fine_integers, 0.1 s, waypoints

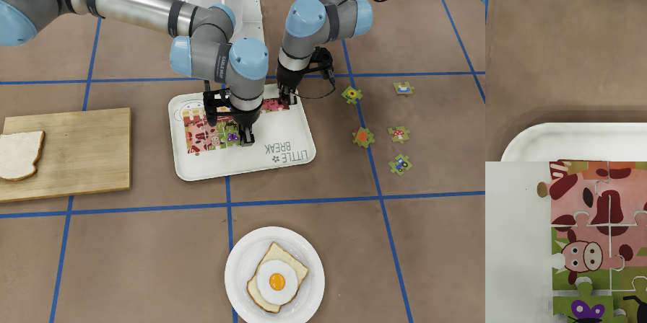R 413 37 21, 0 -1 -100, -100 -9 0, 45. L 303 163 17, 0 0 -100, 99 11 0, 0. Camera 852 -40 828, -41 8 -91, 8 100 5
41267,3684,2116,23200,-21112,74,4464,30277,16286,1724,20928,23418,-27,0

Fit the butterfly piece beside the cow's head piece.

41350,3629,2126,23215,-21141,44,3477,30295,16540,1633,21022,23337,-24,0
